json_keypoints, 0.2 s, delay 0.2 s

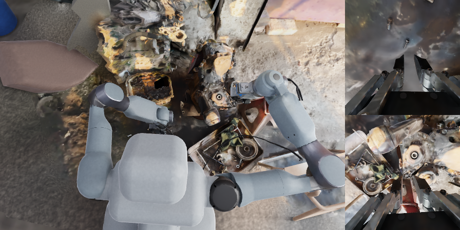R 460 -333 511, 23 15 -96, 96 10 25, 22. L 378 25 115, 0 -2 -100, 100 1 0, 19. Camera -49 -39 1575, 35 1 -94, 6 -100 1
{"right": {"points": [432.2, -351.6, 626.7, 440.1, -335.4, 506.2, 480.4, -331.4, 516.7]}, "left": {"points": [378.6, 27.3, 235.4, 397.9, 25.1, 115.4, 359.0, 24.7, 115.4]}}

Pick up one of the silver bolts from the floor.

{"right": {"points": [432.2, -351.3, 626.2, 440.5, -334.8, 505.9, 480.1, -330.9, 516.2]}, "left": {"points": [379.2, 21.9, 181.0, 397.7, 17.4, 61.0, 360.7, 26.8, 61.0]}}
